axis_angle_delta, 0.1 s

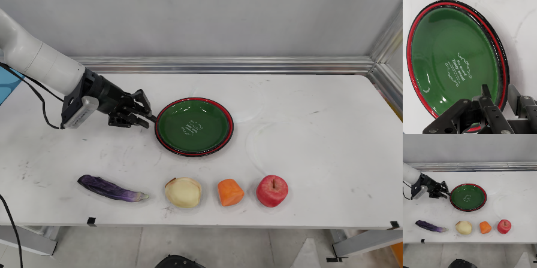R 418 168 81, 42 -43 -80, -56 57 -60, 27. Camera 151 -165 526, 53 32 -78, 51 -86 0

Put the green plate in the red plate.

position: -0.8 0.8 3.6; rotation: -0.12 0.99 0.08 0.1; gripper: 6.7
